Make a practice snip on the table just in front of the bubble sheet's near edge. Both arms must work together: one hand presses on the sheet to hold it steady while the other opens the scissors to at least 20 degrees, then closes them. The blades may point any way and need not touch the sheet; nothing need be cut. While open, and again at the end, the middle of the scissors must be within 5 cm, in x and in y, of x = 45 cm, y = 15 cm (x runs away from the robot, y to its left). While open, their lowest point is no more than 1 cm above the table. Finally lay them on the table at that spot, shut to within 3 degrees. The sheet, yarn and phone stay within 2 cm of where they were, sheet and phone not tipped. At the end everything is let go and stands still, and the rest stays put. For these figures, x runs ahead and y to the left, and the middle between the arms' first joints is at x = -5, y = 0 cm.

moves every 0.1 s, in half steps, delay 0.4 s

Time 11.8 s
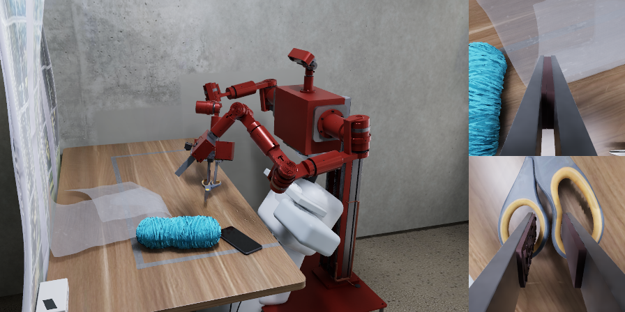C520 R476690679495595470401500517020e480625769 L444656622432573493498507600000e541641598

R500522498 L444558521
R500516500 L457556517
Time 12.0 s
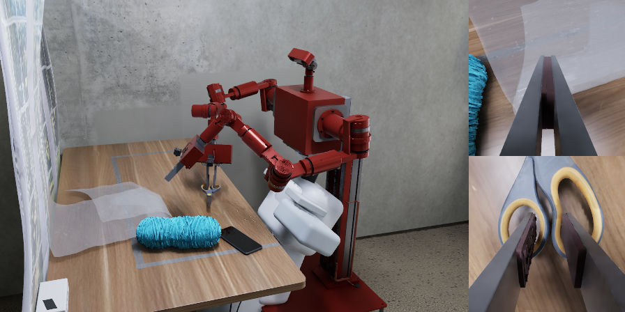C520 R477691672497595470401500511020e485625762 L435663626432574496498503600000e538641604

R500510500 L470550509
R500508500 L483542505
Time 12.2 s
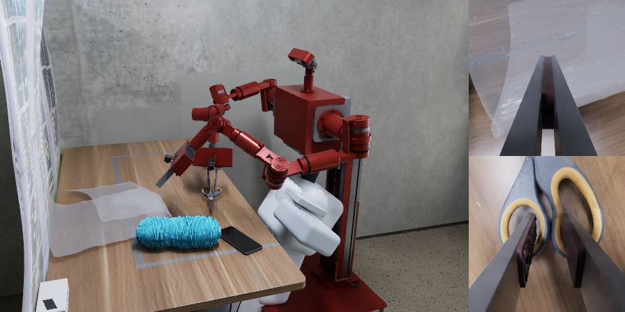C520 R478694670497595470400500509020e487625760 L427669629433574498497500600000e536641610

R500508500 L489530502
R500508500 L494520501
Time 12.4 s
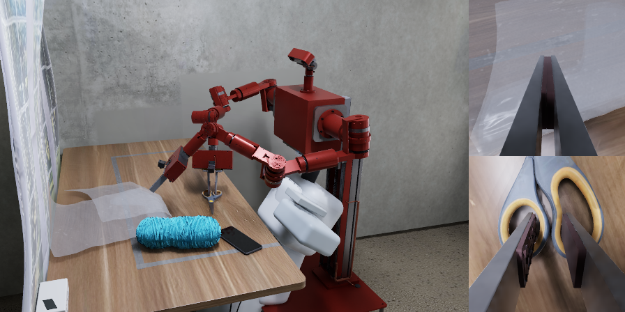C520 R477696670497595470400500510020e487627760 L422675630433574498497500600000e535642614

L498510502
L500502502
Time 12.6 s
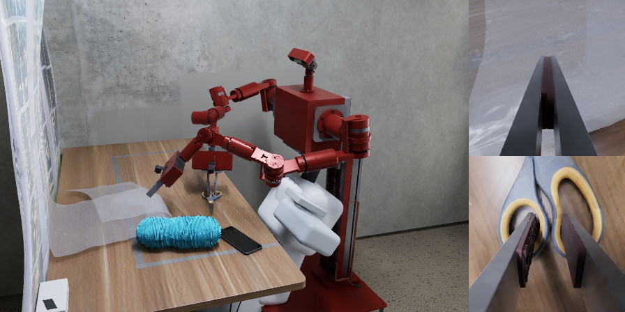C520 R477696670497595470400500510020e487627760 L420680631433574498497500600000e535643617

hold
hold
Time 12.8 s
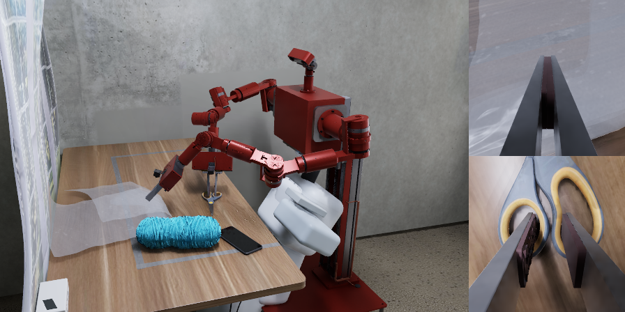C520 R477697670497595470400500510020e487627760 L419682631433574498497500600000e535644618

R500500500498502500514 L500508500
R500500500498502500513 L500516500
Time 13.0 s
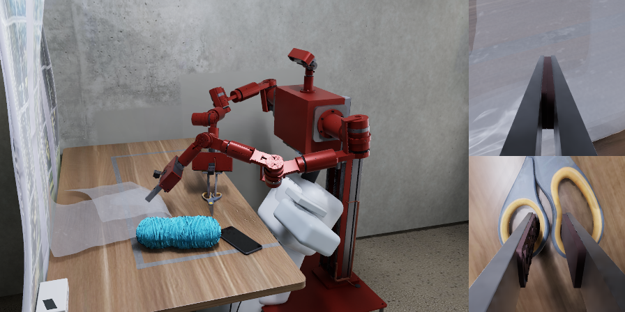C520 R478697670497595470400500510020e487628760 L419683631433574498497500600000e535644618

R500500500500500500507 L500524500
L500528498
L500522500
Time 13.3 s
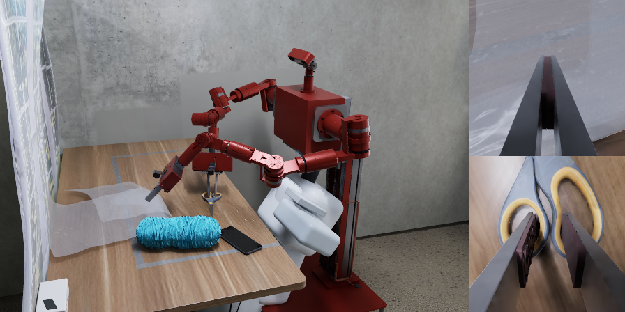C520 R478697670497595469400500510022e487628760 L419683631433574499497500600000e535644618

L500514500
L500508498
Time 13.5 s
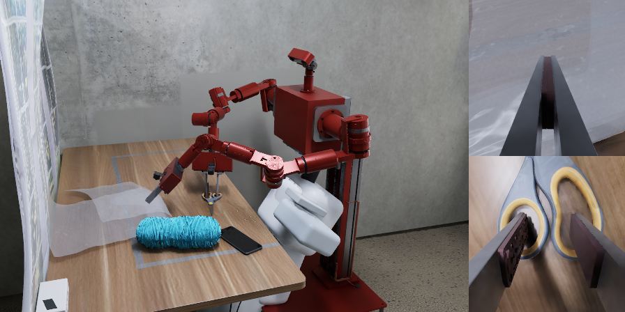C520 R477697670497595469401500510033e487628761 L419685631433574499498500600000e535645618

L500504500e499492496
hold
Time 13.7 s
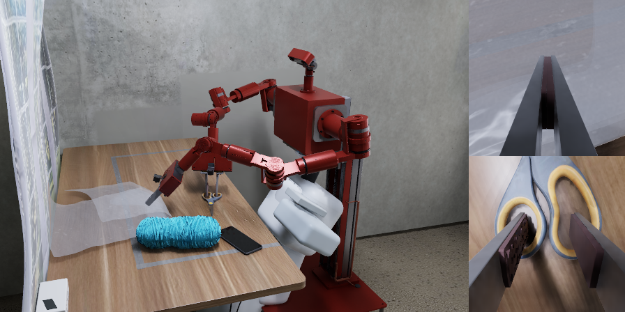C520 R477697670497595469401500510033e487628761 L419687631432573499498500600000e535646618

hold
hold
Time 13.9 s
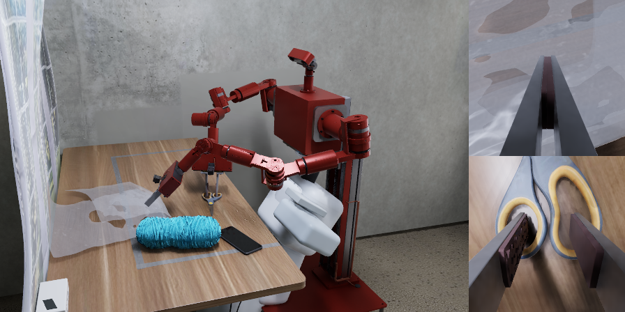C520 R477697670497595469401500510033e487628761 L418688631432573499498500600000e535646618

hold
R500498500
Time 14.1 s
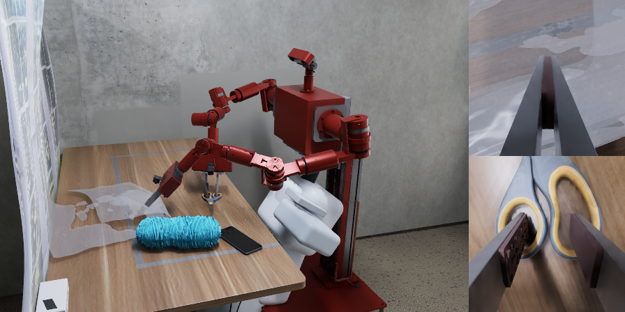C520 R477697670497595469401500510033e487628761 L418688631432573499498500600000e535646618

hold
R500498500500500500540
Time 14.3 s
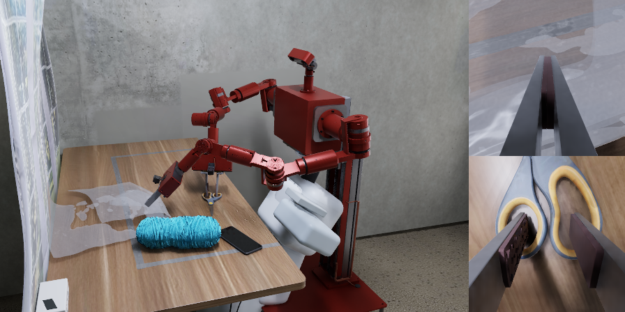C520 R477697670497595469401500510033e487628761 L418688631432573499498500600000e535646618

R500498500500500500540
R500498500500500500539
R500500500500500500519
R500500500500500500505
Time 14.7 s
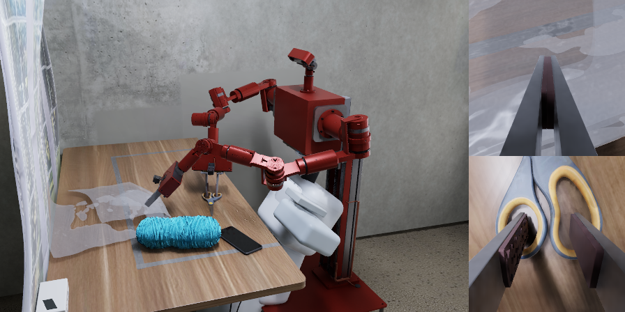C520 R477697670497595469401500510040e487628761 L418688631432573499498500600000e535646618

hold
hold
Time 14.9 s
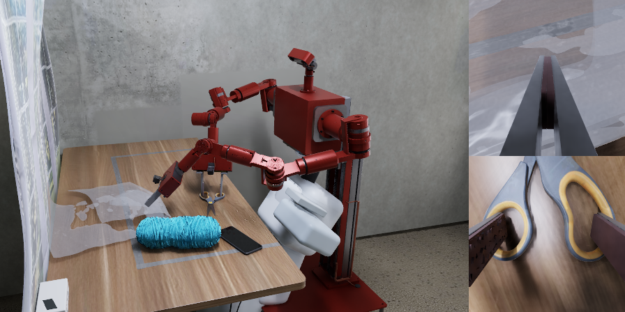C520 R477697670497595469401500511075e487628761 L418688631432573499498500600000e535646618

hold
hold
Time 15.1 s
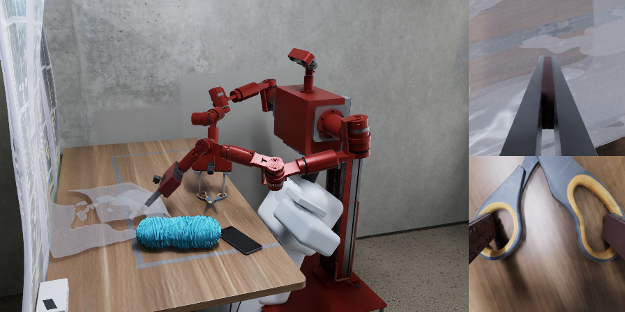C520 R477697670497595469401500511087e487628761 L418688631432573499498500600000e535646618

hold
hold
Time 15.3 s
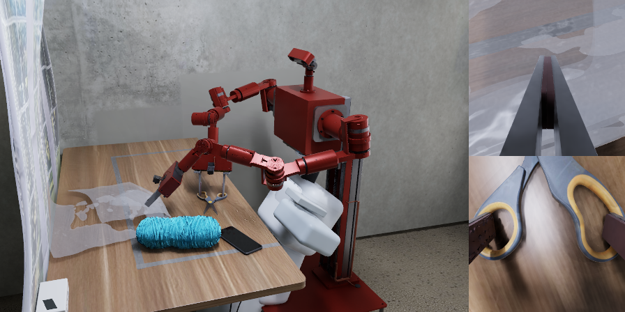C520 R477697670497595469401500511087e487628761 L418688631432573499498500600000e535646618

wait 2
R500500500500500500460
R500500500500500500460
R500500500500500500460
R500500500500500500460
R500500500500500500470
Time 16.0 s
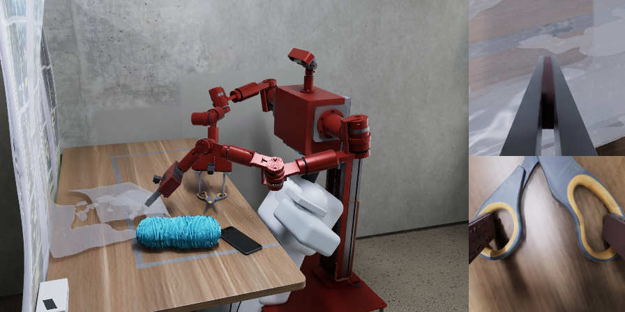C520 R477697670497595469401500511079e487628761 L418688631432573499498500600000e535646618

R500500500500500500487
R500500500500500500492
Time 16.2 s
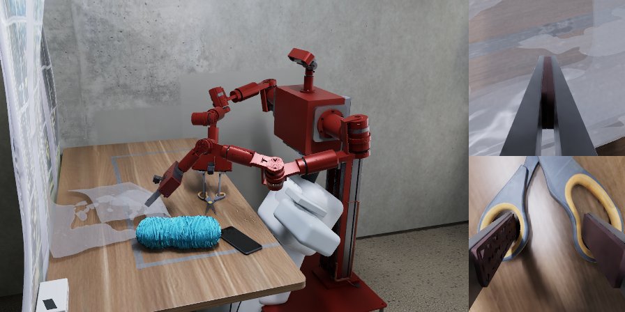C520 R477697670497595469401500511047e487628761 L418688631432573499498500600000e535646618

R500500500500500500493
R500500500500500500493
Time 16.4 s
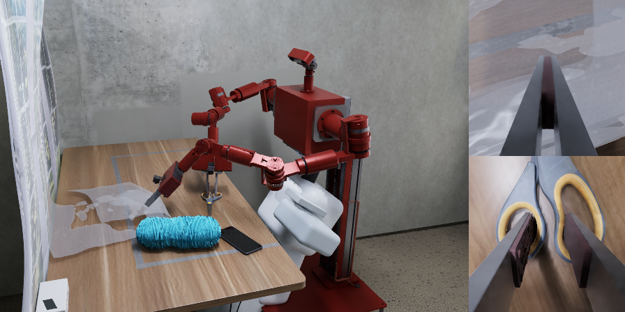C520 R477697670497595469401501511020e487628761 L418688631432573499498500600000e535646618

hold
hold
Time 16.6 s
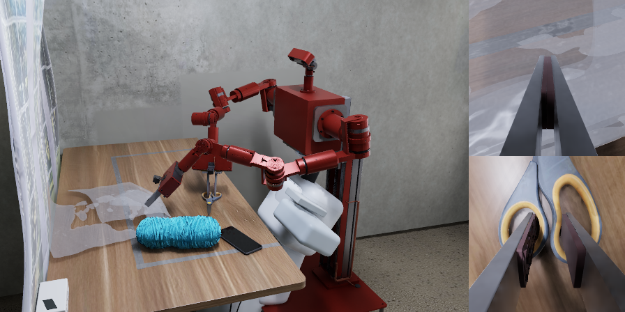C520 R477697670497595469401501511019e487628761 L418688631432573499498500600000e535646618

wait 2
R500500500500500500514 L502494500
R500500500500500500513 L502486500
R500500500500500500505 L502470498
L500454498
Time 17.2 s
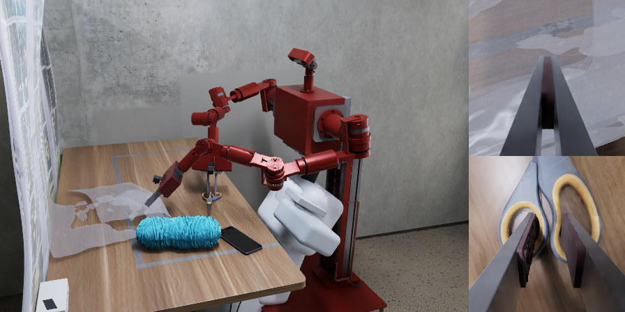C520 R477697670497595469401501511019e487628761 L418688631432573499498500600000e535646618

R500490500 L511436496502500500540
R500480500 L526428492502500500540
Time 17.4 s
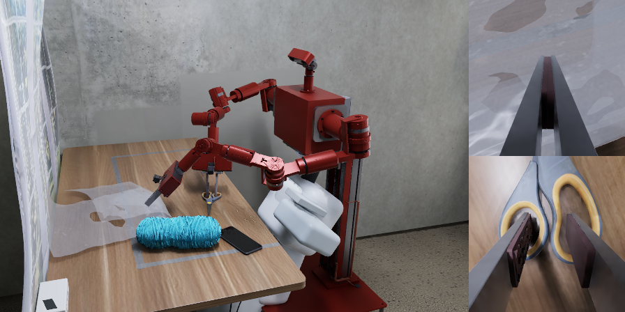C520 R477697670497595469401501511029e487628761 L419687632432573499498500600000e535645618

R500460500 L538436488500500500540
R500444500 L549446484500500500540e515488448
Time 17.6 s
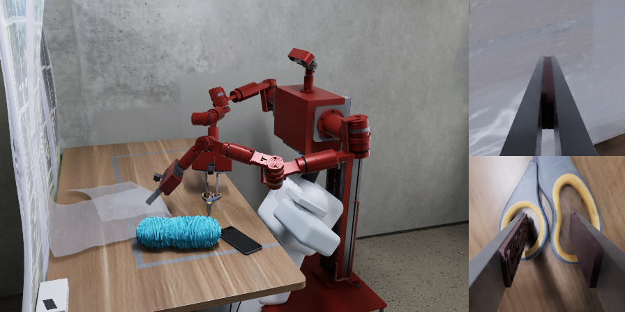C520 R477697670497595469401501511032e487628761 L419683631433574498498500600000e535643617

R500422510500500500540 L547456483500500500540
R503408519500500500540 L541464484498498500527
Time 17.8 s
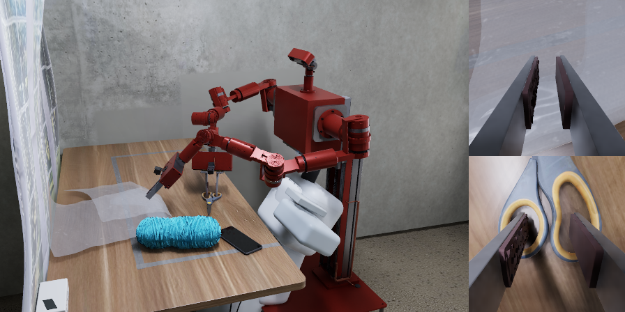C520 R477696670497595469401500511032e487627760 L421677631433574499498500600023e535641615

R500412522500500500540 L532472489500498500510
R500422524500500500526 L526476492
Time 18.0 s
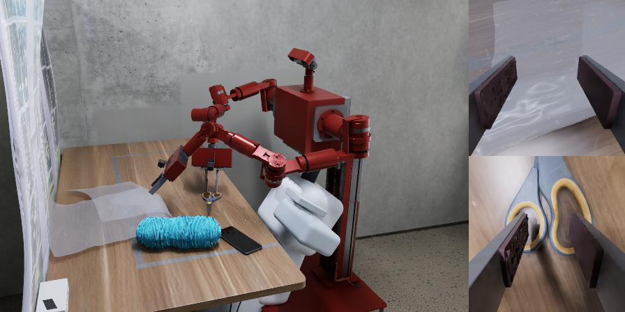C520 R477690671497595469401500510032e487623761 L427669629433574500498499600067e536640609

R501446518500500500511 L517484493
R500468510 L511490498
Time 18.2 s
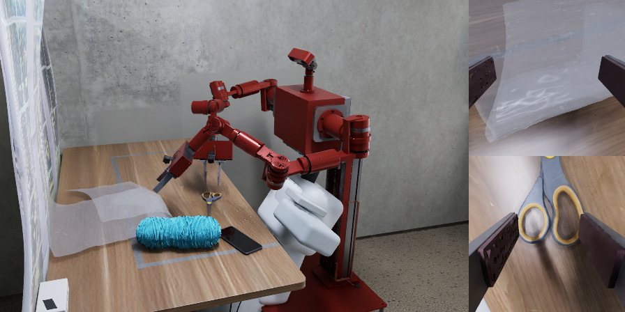C520 R478680672497595470401500510068e486618761 L432666628433574499498500600092e538639604

R501484504 L504496499
L500498498
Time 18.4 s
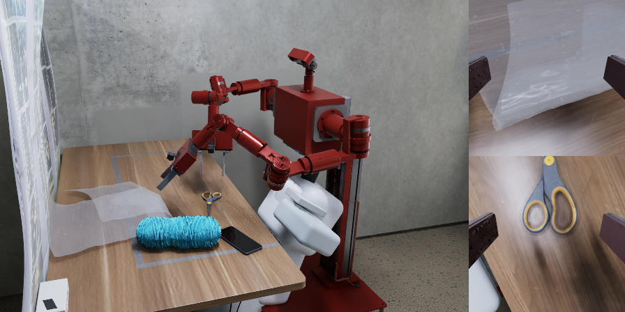C520 R478673674497595470401500510087e486615763 L434664627433574499498500600093e539639603

hold
hold
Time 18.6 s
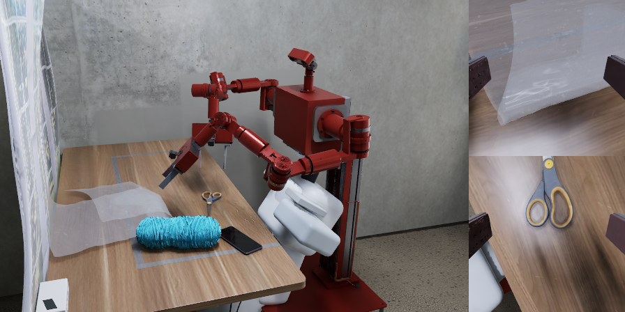C520 R478668676497595469400500510093e485612764 L435662627433574499498500600093e539639602

hold
hold
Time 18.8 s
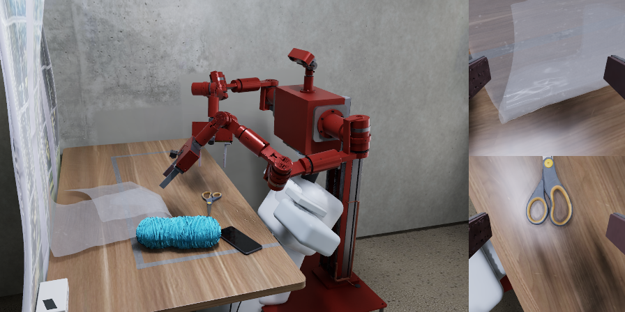C520 R478667676497595470400500510093e485611764 L436662627433574499498500600093e539639601

hold
hold
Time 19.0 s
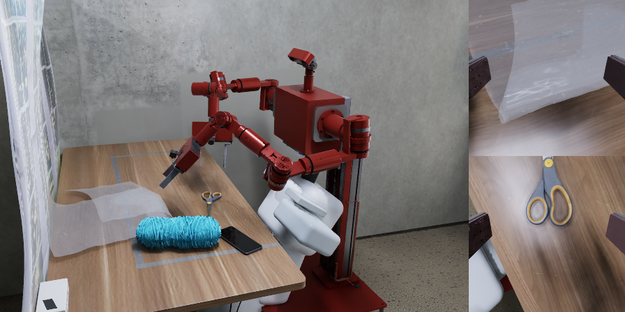C520 R478667676497595470400500510093e485611764 L436662627433574499498500600093e539639601

hold
hold
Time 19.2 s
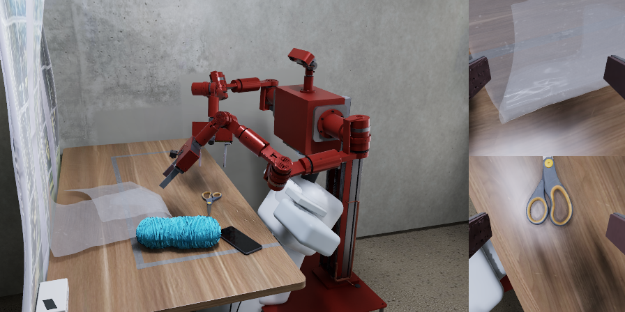C520 R478667676497595470401500510093e485611764 L436662627433574499498499600093e539639601

hold
hold
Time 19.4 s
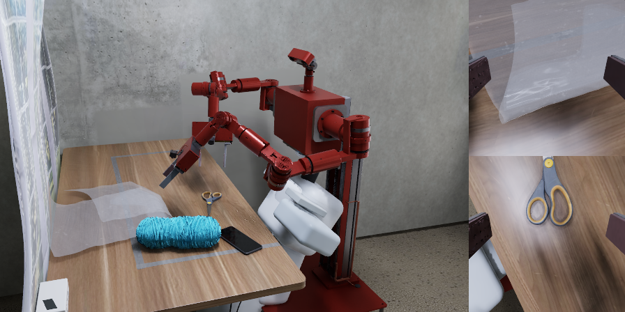C520 R478667676497595470401500510093e485611764 L436662627433574499498499600093e539639601

hold
hold
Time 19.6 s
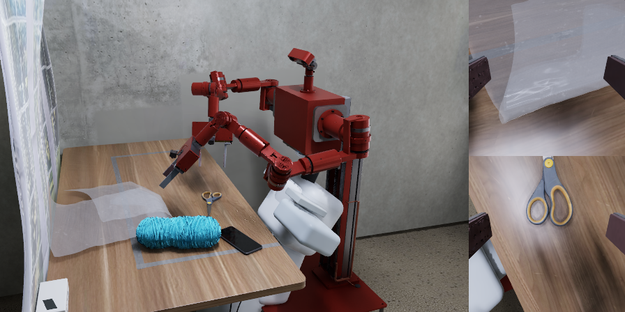C520 R478667676497595470401501510093e485611764 L436662627433574499498499600093e539639601

hold
hold
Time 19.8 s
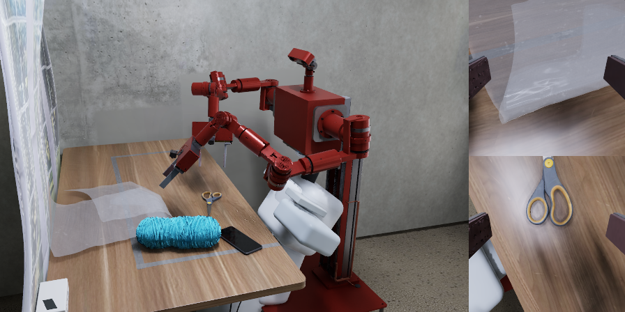C520 R478667676497595470401501510093e485611764 L436662627433574499498499600093e539639601

done
